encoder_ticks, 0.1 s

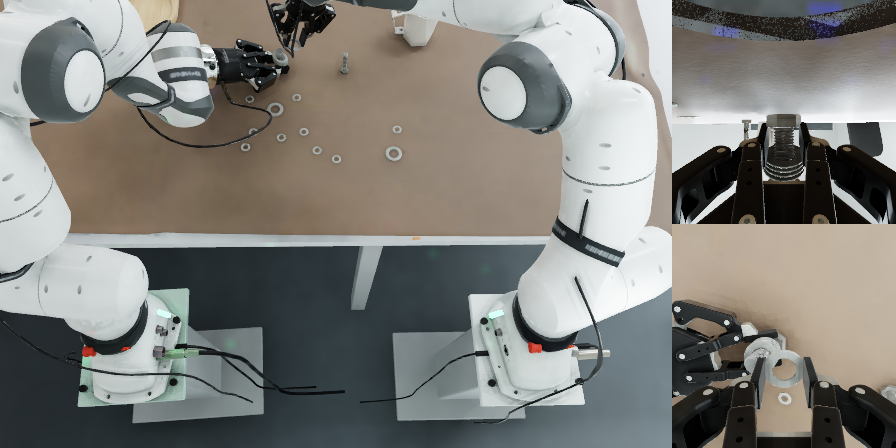R joints 20 38 20 -80 4 122 17, 573 78 80, -8 29 -95, 28 -91 -30, 34. L joints -10 18 -10 -131 -112 134 -29, 558 111 21, 38 -83 -41, 91 41 1, 31. Camera -219 6 985, 37 -2 -93, 0 -100 2
2276,2476,2272,1135,2097,3439,2240,34,1936,2254,1934,561,771,3571,1713,31

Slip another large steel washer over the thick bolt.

2276,2483,2294,1172,2119,3405,2221,0,1935,2262,1935,564,777,3574,1710,0
